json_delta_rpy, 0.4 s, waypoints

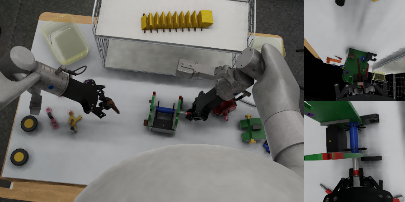R 400 -45 31, -28 51 -81, 94 -5 -35, 12. L 379 185 116, -3 -71 -70, 96 19 -23, 11. Camera 96 34 1021, 32 4 -95, 11 -99 0

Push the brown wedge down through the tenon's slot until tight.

{"right": {"position": {"x": -0.2, "y": 0.1, "z": 0.1}, "grip": 0.00}, "left": {"position": {"x": -2.4, "y": -16.7, "z": 4.2}, "rotation": {"roll": 10.0, "pitch": -8.1, "yaw": -12.4}, "grip": 0.00}}
